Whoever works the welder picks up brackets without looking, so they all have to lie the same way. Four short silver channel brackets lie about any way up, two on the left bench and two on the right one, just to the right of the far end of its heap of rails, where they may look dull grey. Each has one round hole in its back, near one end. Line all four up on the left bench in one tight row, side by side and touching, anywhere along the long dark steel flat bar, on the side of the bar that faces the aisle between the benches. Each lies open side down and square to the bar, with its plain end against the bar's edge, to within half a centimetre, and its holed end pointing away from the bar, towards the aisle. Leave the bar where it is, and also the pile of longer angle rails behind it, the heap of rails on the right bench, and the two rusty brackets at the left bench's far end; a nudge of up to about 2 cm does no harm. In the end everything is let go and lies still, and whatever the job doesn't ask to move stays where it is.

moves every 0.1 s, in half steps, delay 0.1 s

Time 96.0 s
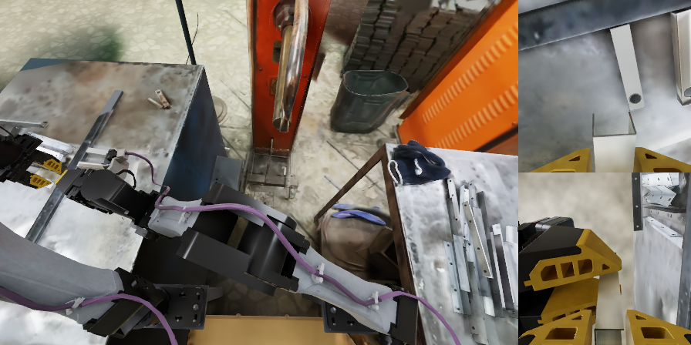C563 R391608300405500532498600494015 L379608305508600503532495594018

L502498501500500500494
L502498501500500500504
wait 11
R501504498500500500526
R501504498500500500526
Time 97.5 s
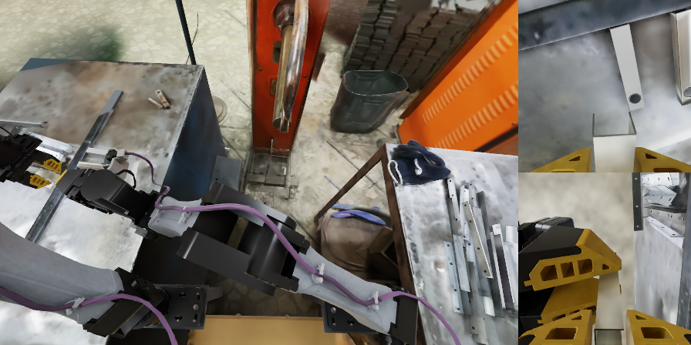C563 R391608300405500532498600494024 L379608305508600503532495594018

R503504499500500500516
R502504501
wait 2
R524502490
R545502484
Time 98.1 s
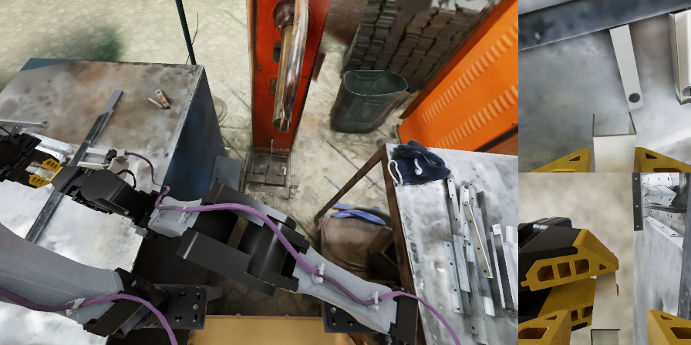C563 R392608300405500532498600494039 L379608305508600503532494594018

R567496478 L496514491497492501500
R573474476 L488526484500484504500
R562472487503498502508 L483544477498474508500
R548450499508498511508 L477554467499464511500
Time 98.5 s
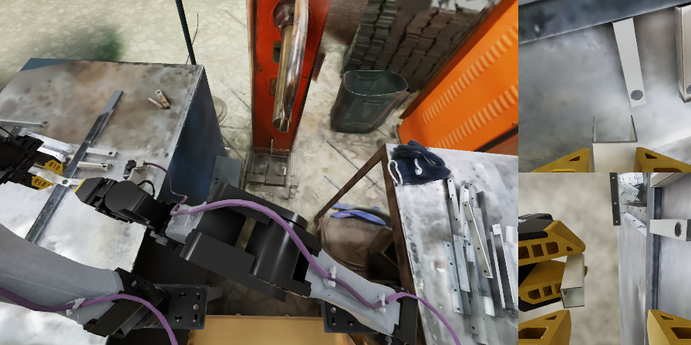C563 R403618295406508532506599491043 L380611303510600502529495596018

R526426507511498517505 L473538478500470512500
R516418513511500517500 L471534486502476513500
R508418511511500517500 L469534494502482513500
R506426506510500515500 L474540490500486512500
